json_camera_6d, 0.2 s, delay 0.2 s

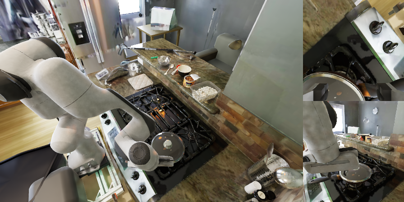R 8 304 689, 16 48 86, -99 4 17, 61. Camera 872, 0 -71 -71
{"arm": {"position": [0.008, 0.304, 0.689], "rotation": [-0.049, 0.874, -0.483, -0.985, 0.037, 0.167], "gripper": 0.061}}

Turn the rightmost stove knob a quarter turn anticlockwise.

{"arm": {"position": [-0.049, 0.370, 0.661], "rotation": [-0.633, 0.759, -0.155, -0.685, -0.455, 0.569], "gripper": 0.060}}
